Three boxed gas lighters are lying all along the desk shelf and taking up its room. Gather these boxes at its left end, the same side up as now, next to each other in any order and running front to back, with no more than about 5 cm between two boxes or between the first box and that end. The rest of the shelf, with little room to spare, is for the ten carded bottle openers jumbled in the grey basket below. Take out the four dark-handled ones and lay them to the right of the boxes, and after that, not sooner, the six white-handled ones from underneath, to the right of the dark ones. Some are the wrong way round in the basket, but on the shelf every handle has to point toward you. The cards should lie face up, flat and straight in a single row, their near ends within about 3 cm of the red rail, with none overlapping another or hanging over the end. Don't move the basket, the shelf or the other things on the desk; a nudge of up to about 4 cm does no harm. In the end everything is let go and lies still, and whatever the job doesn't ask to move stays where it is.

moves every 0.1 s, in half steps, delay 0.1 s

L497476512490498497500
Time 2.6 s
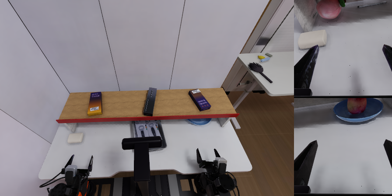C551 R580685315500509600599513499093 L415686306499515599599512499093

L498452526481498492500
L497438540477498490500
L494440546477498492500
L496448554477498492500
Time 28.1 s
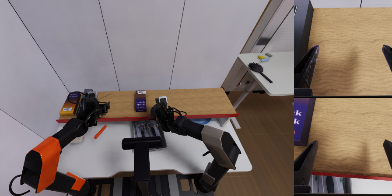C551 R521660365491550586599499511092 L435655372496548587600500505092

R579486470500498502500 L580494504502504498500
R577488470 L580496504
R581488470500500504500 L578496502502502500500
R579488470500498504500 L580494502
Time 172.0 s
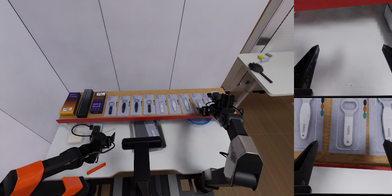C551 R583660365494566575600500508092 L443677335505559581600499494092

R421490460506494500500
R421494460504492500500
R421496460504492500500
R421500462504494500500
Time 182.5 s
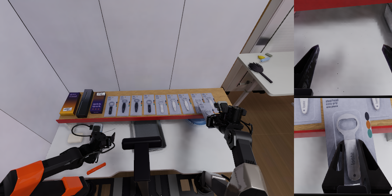C551 R589656351503564577600500497018 L443677335505559581600499494092

R566504555
R566504555
R566506555
R566508557
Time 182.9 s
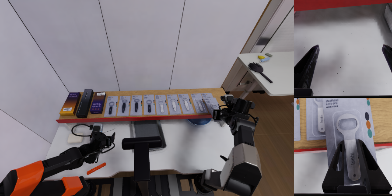C551 R600656360503564577600500496018 L443677335505559581600499494092

R566512557
R564514557
R564516555
R564518555
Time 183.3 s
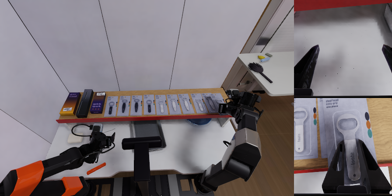C551 R611658370504564577600500495018 L443677335505559581600499494092

R564522555
R556532549
R549542542
R528554524
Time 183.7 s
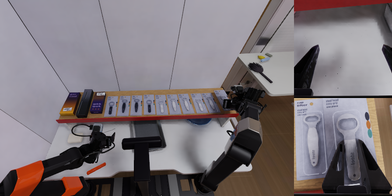C551 R620661378504564577600500495018 L443677335505559581600499494092

R513560511
R502550498
R500532498
R502512500500498498514
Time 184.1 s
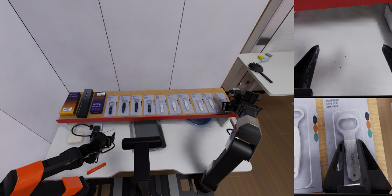C551 R623670381504564577600500495018 L443677335505559581600499494092

R500508498500498500514
R500504498500500500511
hold
R500504498
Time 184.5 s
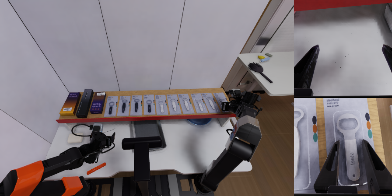C551 R623670381504563578600499496031 L443677335505559581600499494092

R500504498
hold
R500488494
R499474488
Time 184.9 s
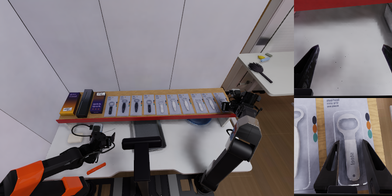C551 R623670381504563578600499496031 L443677335505559581600499494092

R500450480
R502428478
R503440486
R504468496
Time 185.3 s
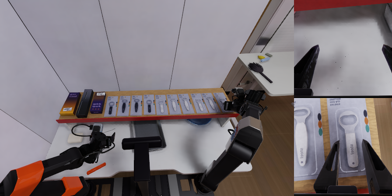C551 R623662377504564577600500495031 L443677335505559581600499494092

R500490500
hold
hold
R502496502
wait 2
R502494476500500500540
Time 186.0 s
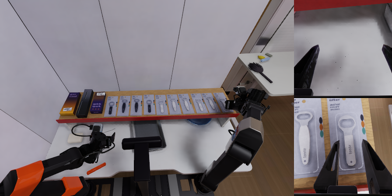C551 R623661377504564577600499495031 L443677335505559581600499494092

R502488452500500500540
R505482434500502500540
R504480430502502500528
R504480430502502498516
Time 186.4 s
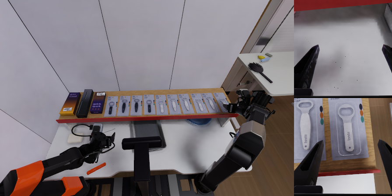C551 R623660369503564577600500497082 L443677335505559581600499494092

R504482430500504498505
R504486454
R503486460
R501490460
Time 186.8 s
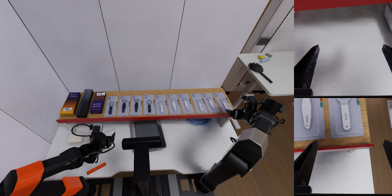C551 R624657358504564577600499496092 L443677335505559581600499494092

R503492458
R502492472
R502494476
R500494478
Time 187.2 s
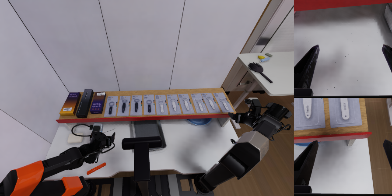C551 R624656352504564577600499496092 L443677335505559581600499494092

R502494478
R501494482
R501494482
R501494484
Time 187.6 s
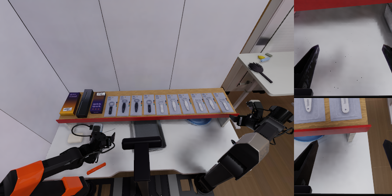C551 R624656348504565576600500496092 L443677335505559581600499494092

R501494484
R501494488
R501494492
R500496498
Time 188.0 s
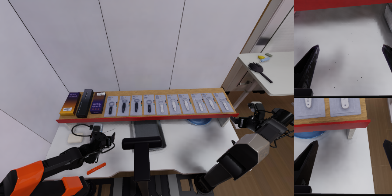C551 R624655346504565576600500495092 L443677335505559581600499494092

hold
hold
hold
hold
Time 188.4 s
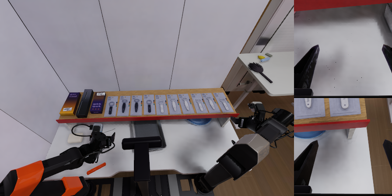C551 R624655346504564576600500495092 L443677335505559581600499494092

hold
hold
hold
hold
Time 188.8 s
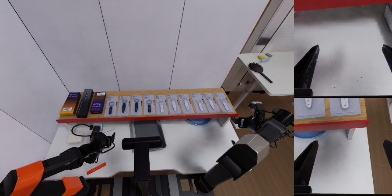C551 R624655346504564576600499495092 L443677335505559581600499494092

hold
hold
hold
hold
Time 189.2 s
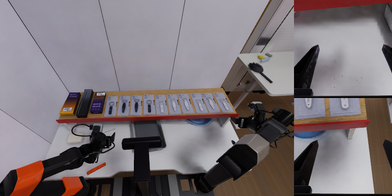C551 R624655346504564576600499495092 L443677335505559581600499494092

done
